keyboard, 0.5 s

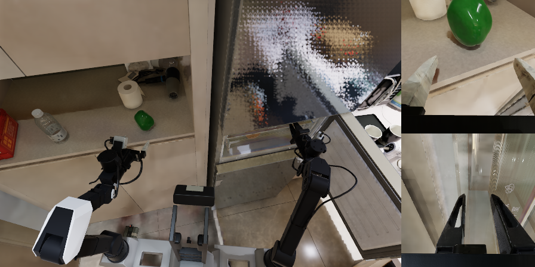R 429 800 604, -20 -6 98, -2 100 6, 31. L -272 731 466, 20 22 95, 98 1 -21, 100. Camera 1048, 0 82 57, 100 1 0

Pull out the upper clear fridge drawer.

R> d1 f4 w1 x1
